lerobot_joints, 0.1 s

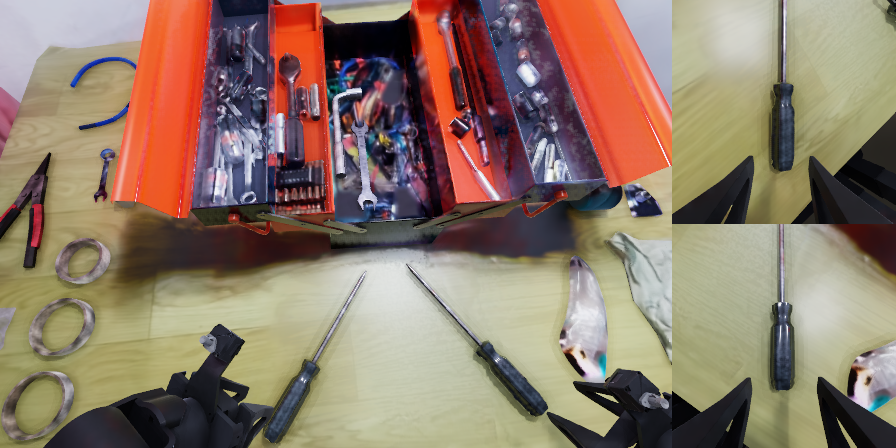R joints 0 59 46 -133 -39 -21 53, 245 -197 104, 40 32 -86, 63 -78 0, 51. L joints 2 -57 -36 128 67 18 -59, 243 194 105, 16 -47 -87, -47 -81 35, 42. Camera 289 93 556, 40 0 -92, 1 -100 0
{"right_j1.pos": -0.1, "right_j2.pos": 59.3, "right_j3.pos": 46.1, "right_j4.pos": -133.3, "right_j5.pos": -39.2, "right_j6.pos": -21.1, "right_j7.pos": 52.8, "right_grip.pos": 51, "left_j1.pos": 1.8, "left_j2.pos": -57.0, "left_j3.pos": -36.1, "left_j4.pos": 128.1, "left_j5.pos": 66.7, "left_j6.pos": 17.6, "left_j7.pos": -59.0, "left_grip.pos": 42}

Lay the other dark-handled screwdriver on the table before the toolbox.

{"right_j1.pos": -0.1, "right_j2.pos": 59.3, "right_j3.pos": 46.1, "right_j4.pos": -133.3, "right_j5.pos": -39.2, "right_j6.pos": -21.1, "right_j7.pos": 52.8, "right_grip.pos": 52, "left_j1.pos": 1.6, "left_j2.pos": -58.0, "left_j3.pos": -35.7, "left_j4.pos": 128.4, "left_j5.pos": 67.0, "left_j6.pos": 17.1, "left_j7.pos": -58.9, "left_grip.pos": 43}
